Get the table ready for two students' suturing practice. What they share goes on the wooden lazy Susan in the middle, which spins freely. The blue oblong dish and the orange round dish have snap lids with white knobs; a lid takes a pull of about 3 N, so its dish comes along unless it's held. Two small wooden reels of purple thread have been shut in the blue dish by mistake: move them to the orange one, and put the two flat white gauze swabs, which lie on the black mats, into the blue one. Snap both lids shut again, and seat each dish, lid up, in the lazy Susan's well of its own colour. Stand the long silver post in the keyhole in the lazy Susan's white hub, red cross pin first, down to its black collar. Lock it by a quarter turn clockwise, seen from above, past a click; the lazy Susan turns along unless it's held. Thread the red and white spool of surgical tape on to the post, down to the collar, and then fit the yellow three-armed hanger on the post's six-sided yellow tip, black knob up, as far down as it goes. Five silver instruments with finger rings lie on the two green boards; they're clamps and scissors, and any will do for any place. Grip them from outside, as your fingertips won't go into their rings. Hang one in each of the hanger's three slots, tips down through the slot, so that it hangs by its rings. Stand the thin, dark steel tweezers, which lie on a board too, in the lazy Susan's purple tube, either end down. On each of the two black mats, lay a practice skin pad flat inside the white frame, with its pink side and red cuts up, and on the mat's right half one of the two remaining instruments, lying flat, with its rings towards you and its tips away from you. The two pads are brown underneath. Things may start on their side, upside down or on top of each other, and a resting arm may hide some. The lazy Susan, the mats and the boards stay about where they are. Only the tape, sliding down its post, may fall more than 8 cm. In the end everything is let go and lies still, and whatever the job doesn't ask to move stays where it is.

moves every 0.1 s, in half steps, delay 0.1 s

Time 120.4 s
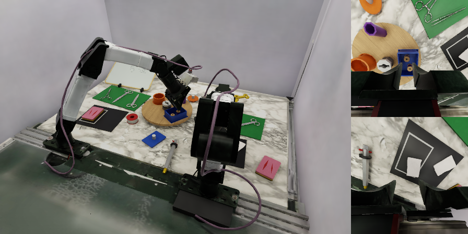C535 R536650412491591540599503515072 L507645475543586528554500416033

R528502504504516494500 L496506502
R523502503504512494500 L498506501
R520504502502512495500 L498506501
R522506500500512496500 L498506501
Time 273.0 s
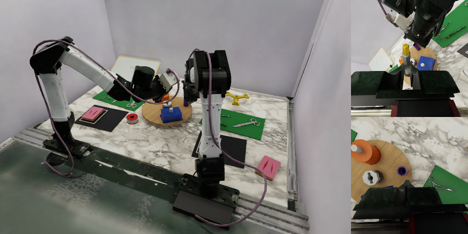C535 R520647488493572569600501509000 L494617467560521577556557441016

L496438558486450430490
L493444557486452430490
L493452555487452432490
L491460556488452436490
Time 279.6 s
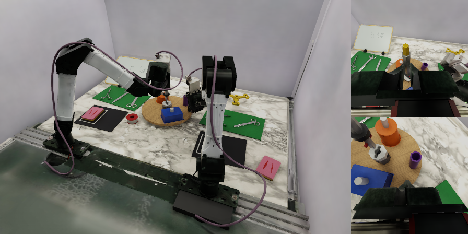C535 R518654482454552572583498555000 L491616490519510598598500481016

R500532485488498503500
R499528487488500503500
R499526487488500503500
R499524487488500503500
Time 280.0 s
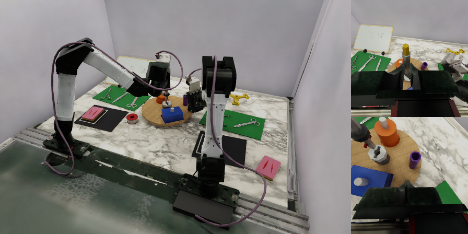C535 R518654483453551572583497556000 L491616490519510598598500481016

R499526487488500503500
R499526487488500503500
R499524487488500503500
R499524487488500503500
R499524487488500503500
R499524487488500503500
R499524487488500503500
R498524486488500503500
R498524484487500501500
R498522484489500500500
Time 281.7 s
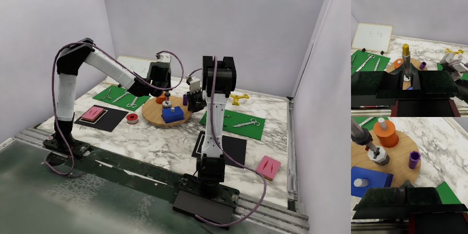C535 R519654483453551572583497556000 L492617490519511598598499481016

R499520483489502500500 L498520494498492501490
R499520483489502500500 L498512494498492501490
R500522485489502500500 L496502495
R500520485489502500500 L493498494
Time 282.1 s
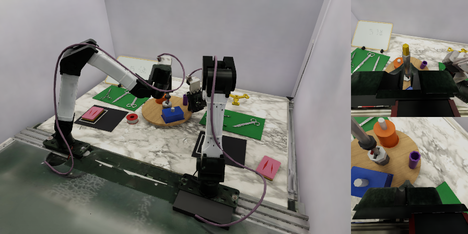C535 R519654483453551572583497556000 L493620490517512598599499483016

R500520485489502500500 L491500493
R500520485489502500500 L491500493
R500520485489502500500 L491500495
R500522485489502500500 L491500495
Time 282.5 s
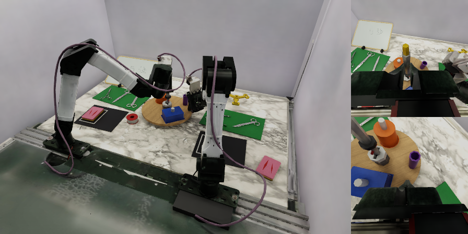C535 R519654483453551572583497556000 L493620490516512598599499484016

R500520485489502500500 L493498494
R500520485489502500500 L493498494
R500520485489502500500 L495498493
R500520485489502500500 L498498494
R500520485489502500500
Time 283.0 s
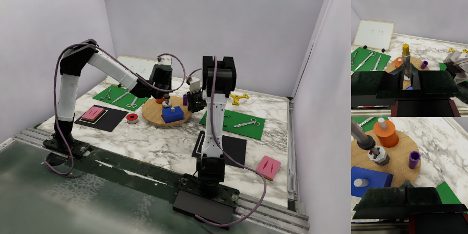C535 R519654483453551572583497556000 L492620490514512598599499486016

R500520485489502500500
R500520485489502500500
R500520485489502500500
R500520485489502500500
R500520485489502500500 L498512501501500497490
R500520485489502500500 L498524501502496495490
R500520485489502500500 L498536501502498495490
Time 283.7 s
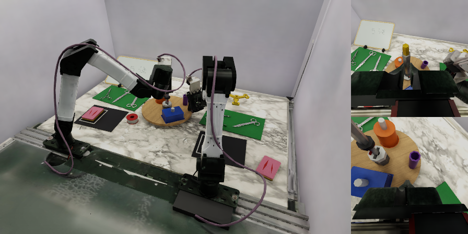C535 R519654483453551572583497556000 L492620490514512598599499486016

R500520485489502500500 L496550502
R500520485489502500500 L496554500
R502520484489502500500 L494556500
R500522485489502500500 L495562498498502510490
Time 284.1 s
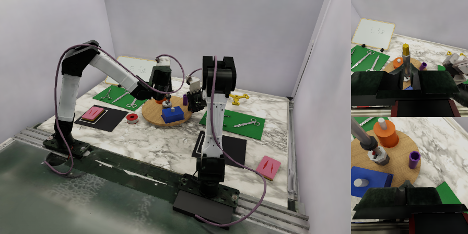C535 R519654483453551572583497556000 L492620490513509599599493488016

R500520485489502500500 L495568498495502515490
R500520485489502500500 L494574496494504518490
R500520485489502500500 L494578496493504520490
R500520485489502500500 L496572495493506520490
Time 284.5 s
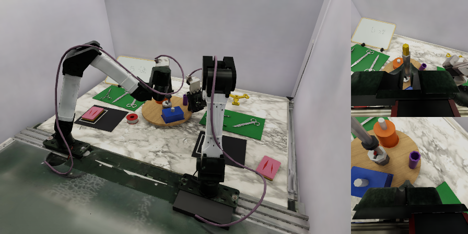C535 R519654483453551572583497556000 L492620490511507599599491490016

R500520485489502500500 L497568497493508520490
R500520485489502500500 L498568496494508522490
R500522485489502500500 L498568496494508522490
R500520485489502500500 L497568497494508522490
R500520485489502500500 L497568497494508522490
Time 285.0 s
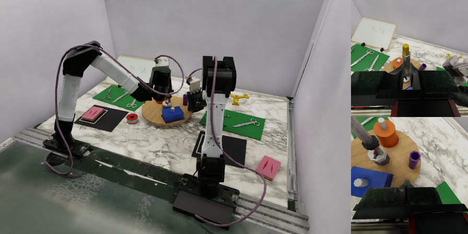C535 R519654483453551572583497556000 L492620490511507599599490490016

R500520485489502500500 L497568497494508522490
R500520485489502500500 L496568495494508522490
R500520485489502500500 L496566495492508523490
R500520485489502500500 L496564495492508523490
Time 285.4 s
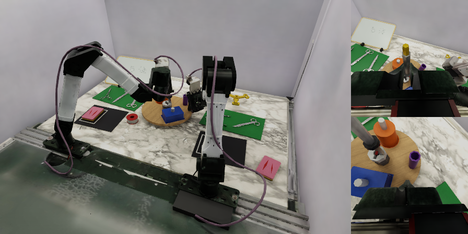C535 R519654483453551572583497556000 L492620490511506599599489490016

R500520485489502500500 L496564495492508523490
R500520485489502500500 L496564495492508523490
R500520485489502500500 L496564495492508523490
R500520485489502500500 L496564495492508523490
R500520485489502500500 L496564495492508523490
R500520485489502500500 L496564495492508523490
R500520485489502500500 L496564495492508523490
R500520485489502500500 L496564495492508523490
R500520485489502500500 L500500500500500500490
R500520485489502500500
R500520485489502500500
R502520484489502500500
R502522484489502500500 L502490499
R500520485489502500500 L502476499
R499520483489502500500 L502480499
R499520483489502500500 L500486500
R500520485489502500500 L500486500
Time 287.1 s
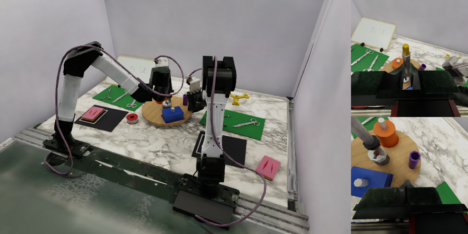C535 R519654483453551572583497556000 L492620490511506599599489490016

R500520485489502500500 L500486500
R500520485489502500500 L497488499496504512490
R500520485489502500500 L495492498492508523490
R500522485489502500500 L496482500490508524490
R500520485489502500500 L496474502491508521490
R500520485489502500500 L493478503495504515490
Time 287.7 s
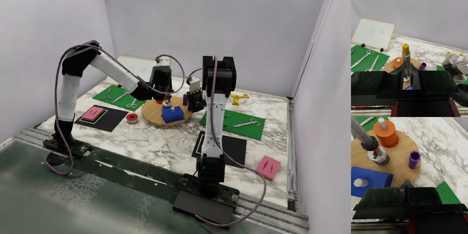C535 R519654483453551572583497556000 L492620490513509599599494487016

R500520485489502500500 L490484502498500510490
R500520485489502500500 L491484504
R500520485489502500500 L491484504
R500520485489502500500 L491482504
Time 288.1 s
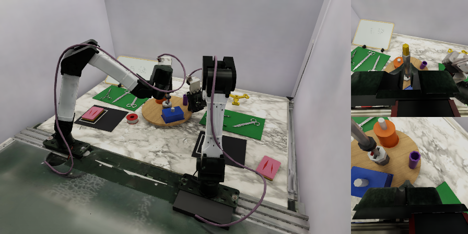C535 R519654483453551572583497556000 L493620490514511598599498486016

R500520485489502500500 L491482504
R500520485489502500500 L491482504
R500520485489502500500 L491482504
R500520485489502500500 L492484506
R500520485489502500500 L493484505
R500520485489502500500 L498482505
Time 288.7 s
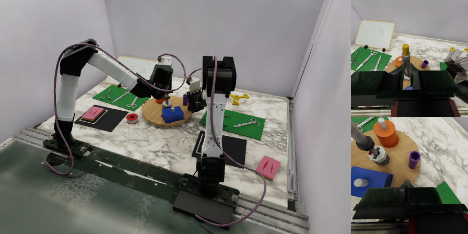C535 R519654483453551572583497556000 L492620489514513598599501486016

R500522485489502500500 L499482503
R500520485489502500500 L501482502
R500520485489502500500 L501484502
R500520485489502500500 L503486503502500495490
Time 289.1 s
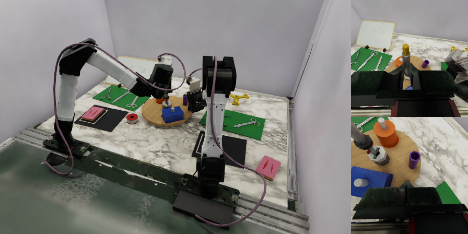C535 R519654483453551572583497556000 L491620489514513598599503486016

R500520485489502500500 L503486503501500493490
R500520485489502500500 L505486502503500492490
R502522484489502500500 L506486500503500492490
R500520485489502500500 L506486500502500490490
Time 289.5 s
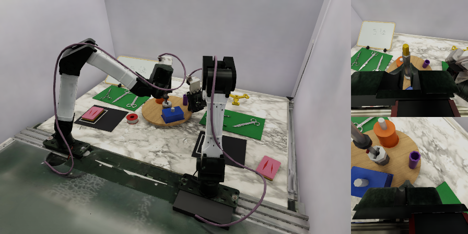C535 R519654483453551572583497556000 L491620489514513598599504486016

R500520485489502500500 L505488502501500491490
R499520483489502500500 L503490503501498493490
R500520485489502500500 L503492501
R500520485489502500500 L504494498
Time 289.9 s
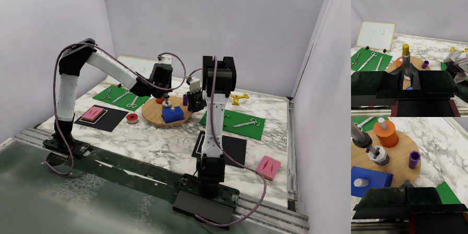C535 R519654483453551572583497556000 L491619490514513598599502486016

R500520485489502500500
R500520485489502500500
R500520485489502500500
R500520485489502500500
R500520485489502500500
R500520485489502500500
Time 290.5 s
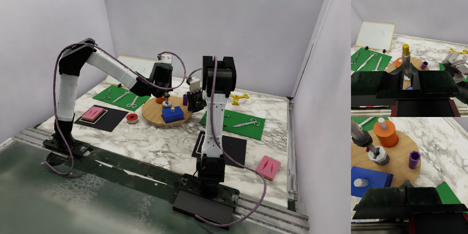C535 R519654483453551572583497556000 L492618490514512598599500486016

R500520485489502500500
R500520485489502500500 L498504501499500498490
R500520485489502500500 L498508501498498496490
R500520485489502500500 L500510500
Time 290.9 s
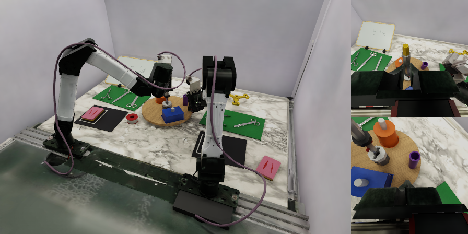C535 R519654483453551572583497556000 L492618490513512598599500487016

R500520485489502500500 L499512498
R500520485489502500500 L499512498
R500520485489502500500 L500512500
R500520485489502500500 L500512500
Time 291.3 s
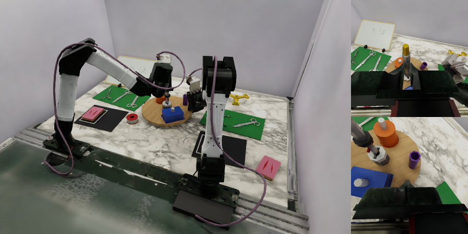C535 R519654483453551572583497556000 L492618490513512598599497487016

R500520485489502500500 L500512500
R500520485489502500500 L500512500
R500520485489502500500 L500512500
R500520485489502500500 L500512500
R500520485489502500500 L500512500
R500520485489502500500 L500512500
R500520485489502500500 L500512500
R500520485489502500500 L500512500
R500520485489502500500 L500510500
R500520485489502500500 L500508500
R500520485489502500500 L497504499
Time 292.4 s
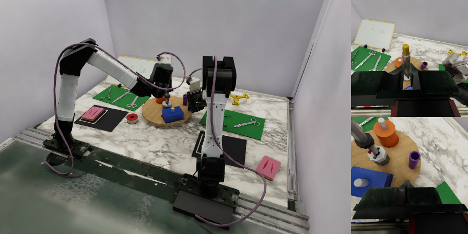C535 R519654483453551572583497556000 L492619490513512598599498487016

R500522485489502500500
R500520485489502500500
R500520485489502500500 L500500500
R500520485489502500500 L500500500503502501490
R500520485489502500500 L499502498502502504490
R500520485489502500500 L497506499
R500520485489502500500 L497510497
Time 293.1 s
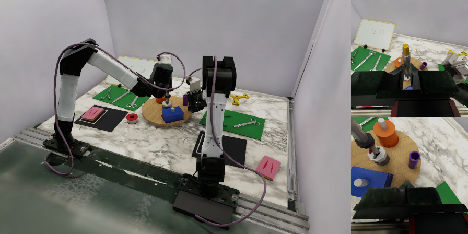C535 R519654483453551572583497556000 L492619490513511598599497487016

R500520485489502500500 L496510500
R500520485489502500500 L495510498
R500520485489502500500 L496510500
R502520484489502500500 L495512498
R502520484489502500500 L495512498
R500520485489502500500 L495510498
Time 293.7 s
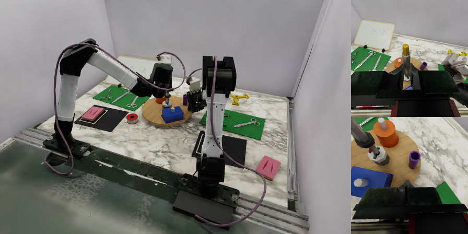C535 R519654483453551572583497556000 L492619490513511599599497487016

R499520483489502500500 L497508499
R499520483489502500500
R500520485489502500500
R500522485489502500500
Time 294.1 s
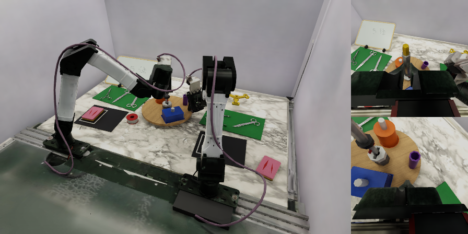C535 R519654483453551572583497556000 L491620490513511598599499487016

R500520485489502500500
R500520485489502500500
R500520485489502500500
R500520485489502500500
R500520485489502500500 L504512498499498498490
R500520485489502500500 L508522499498496496490
R500520485489502500500 L506534498500496496490
R500520485489502500500 L502534499500496494490
R500520485489502500500 L499522498501496491490
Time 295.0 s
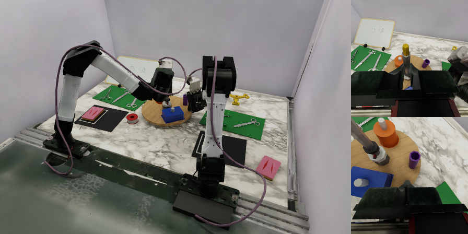C535 R519654483453551572583497556000 L492625490513513598599501487016

R500520485489502500500 L497514497501496493490
R500520485489502500500 L497510497501496493490
R500520485489502500500 L497514497
R500520485489502500500 L497516497501496497490
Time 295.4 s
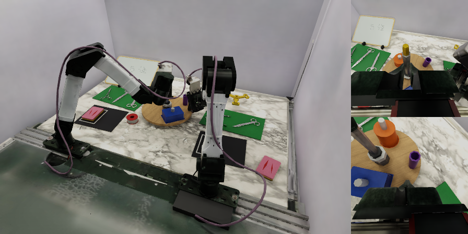C535 R519654483453551572583497556000 L492628490512512598599500488016

R500520485489502500500 L497518497
R500520485489502500500 L499514498
R500520485489502500500 L502508499498500501490
R500520485489502500500 L502508499
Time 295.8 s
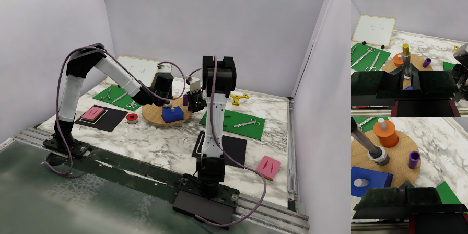C535 R519654483453551572583497556000 L491628490511511599599499489016

R500520485489502500500 L502508499
R500520485489502500500 L502510499
R500520485489502500500 L502510499
R500520485489502500500 L502508499
R500520485489502500500 L502508499
R500520485489502500500 L502508499
R500520485489502500500 L502508499
R500520485489502500500 L502508499
R502520484489502500500 L504508498
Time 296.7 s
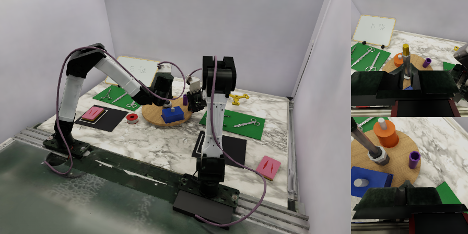C535 R519654483453551572583497556000 L491628490511511599599499489016

R500520485489502500500 L504508498
R500520485489502500500 L504508498
R499520483489502500500 L504508498
R500520485489502500500 L502508499
R500520485489502500500 L502508499
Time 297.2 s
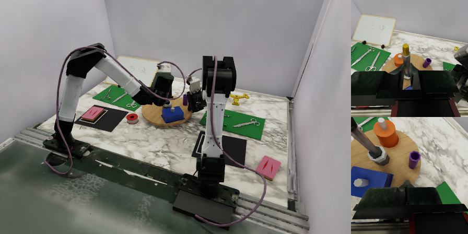C535 R519654483453551572583497556000 L491628490510511599599498490016

R500520485489502500500 L502508499
R500520485489502500500 L502508499
R500520485489502500500 L502508499
R500520485489502500500 L502508499
R500520485489502500500 L502508499
R500520485489502500500 L513500499500514500490
R500520485489502500500 L524492501501524497490
R500520485489502500500 L529490497503538497490
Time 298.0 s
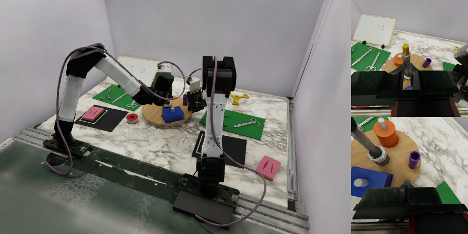C535 R519654483453551572583497556000 L491628490511512599599499489016

R500520485489502500500 L535490490503550492490
R500520485489502500500 L536490487501564493490
R502520484489502500500 L536492483502572495490
R500520485489502500500 L535492479502578495490
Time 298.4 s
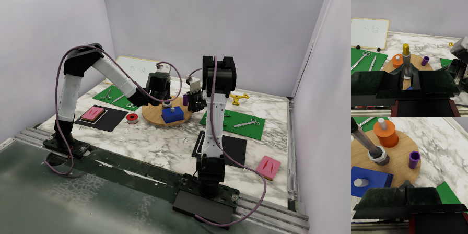C535 R519654483453551572583497556000 L492628490525511596597500475016

R500520485489502500500 L533494475502580495490
R499520483489502500500 L532494472503580497490
R500520485489502500500 L530496468502580499490
R500520485489502500500 L527498465502582499490
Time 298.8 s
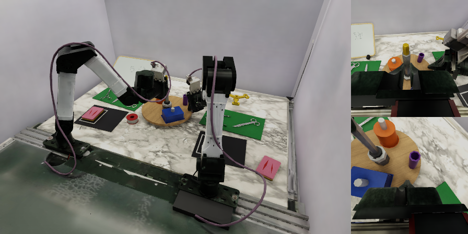C535 R519654483453551572583497556000 L493628490551511585586499448016

R500520485489502500500 L525498461503582501490
R500520485489502500500 L522500458503582501490
R500520485489502500500 L518502456503580503490
R500520485489502500500 L516504456503580503490
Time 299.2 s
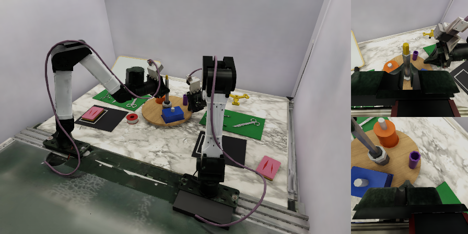C535 R519654483453551572583498556000 L493628490575511566566499425016

R500520485489502500500 L514508455502578506490
R502520484489502500500 L511514454502578506490
R502522484489502500500 L507520454501576508490
R500520485489502500500 L504520457501574508490
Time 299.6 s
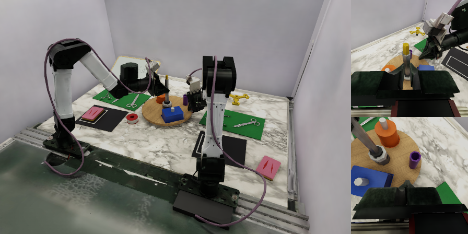C535 R519654483452551572583498556000 L494628489591510540540498408016

R500520485489502500500 L499520457499574509490
R500520485489502500500 L496522458499572509490
R500520485489502500500 L493522462499570509490
R500522485489502500500 L491522469499564509490
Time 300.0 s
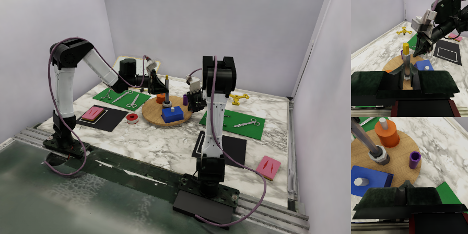C535 R519654483452551572583498556000 L494628488599510510510499401016

R500520485489502500500 L490520476499558507490
R500520485489502500500 L490518482500546506490
R500520485489502500500 L490516487500536504490
R500522485489502500500 L492514490502526504490
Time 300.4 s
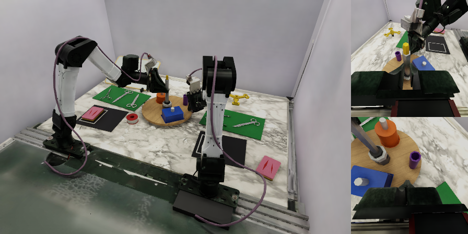C535 R519654483452551572583498556000 L494628488598510484484499401016

R500520485489502500500 L494512496502518504490
R500520485489502500500 L497510499503512503490
R500520485489502500500 L497508499503506503490
R503520486491502499500 L498506496
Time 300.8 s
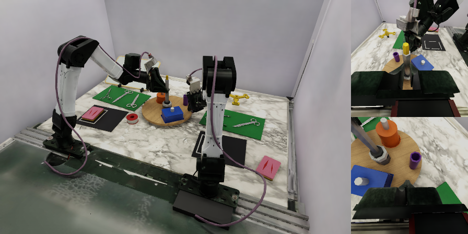C535 R518654483452551571582498557000 L494628487596510475475499403016

R503520486491504499500 L498506496
R504520488491504499500 L497508499
R503520486490504498500 L497508499
R504520488490504498500 L497506499
R504520488490504498500 L497506499
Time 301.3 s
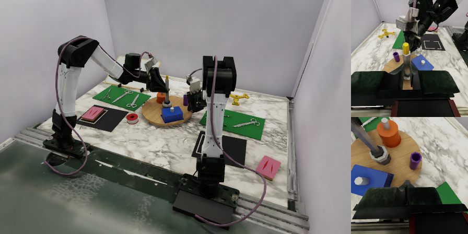C535 R518654483451551571582499557000 L494628487596510474474499403016

R505520487491504499500 L496506500
R505520487490504498500 L496506502
R505520487490504498500 L496506502
R504520488490504498500 L498506501
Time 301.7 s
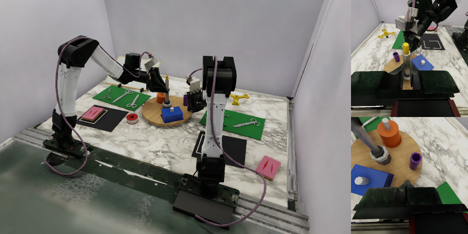C535 R518654483451551571582499557000 L494628487596511474474499404016

R505520487490504498500 L498506501
R505520487490504498500 L498506501
R505520487490504498500 L496506502
R505520487490504498500 L496506502
R505520485490504498500 L496506502
R504520483488504498500 L498506501
R504512483487504499500 L498506501
R504504483487504499500 L497504499
R504496479484504498500 L496502502
R503486477484504498500 L496498502
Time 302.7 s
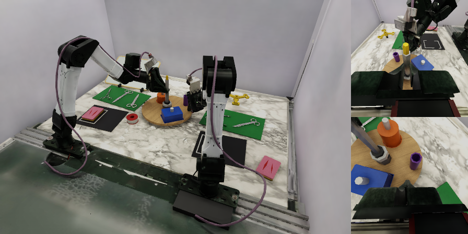C535 R518654483451552570582500557000 L494628487596511473473500404016

R503468477487504499500 L497498503
R506448482490504498500 L497500503499494503490
R507424495500504496500 L497500503499494503535
R508400510509504496500 L497500503499494503535
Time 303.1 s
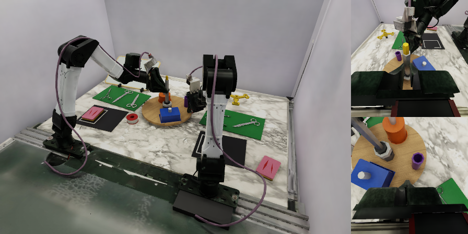C535 R518654478450558564582507557000 L494628487596511472472500404017

R509386527522504495500 L498498505501494502531
R510372544532504493500 L505480511510494494500
R506382552536502494500 L503472512513498490500
R506396552537502495500 L499470507513500490500
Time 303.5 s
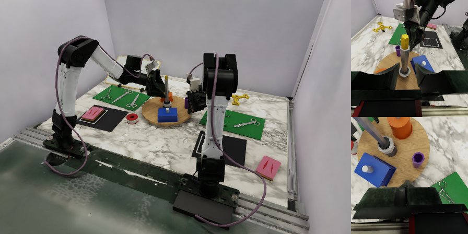C535 R518652475451564560582511555000 L493632486595515473474492404050

R507408549535502496500 L484470504510502494500
R507410547535502496500 L471470499508504494500
R505410548535502496500 L453468502513504499500
R505410548537502495500 L441462505517504499500
